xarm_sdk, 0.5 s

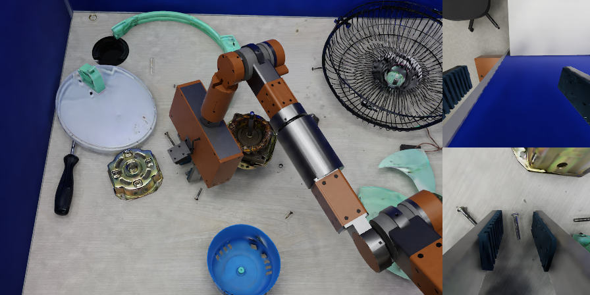R 462 88 19, -13 24 -96, 88 48 1, 28. L 260 461 443, 0 1 -100, 100 -2 0, 88. Camera 62 20 955, 43 1 -90, 3 -100 0
right.set_servo_cartesian([461.6, 87.8, 19.4, 179.7, -15.9, 118.8])
right.set_gripper_position(270)
left.set_servo_cartesian([260.3, 461.3, 443.1, -179.9, -0.4, 88.8])
left.set_gripper_position(850)

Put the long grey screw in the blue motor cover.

right.set_servo_cartesian([460.7, 88.4, 16.4, 179.8, -15.9, 119.2])
right.set_gripper_position(0)
left.set_servo_cartesian([260.4, 461.0, 442.9, -179.8, -0.4, 88.7])
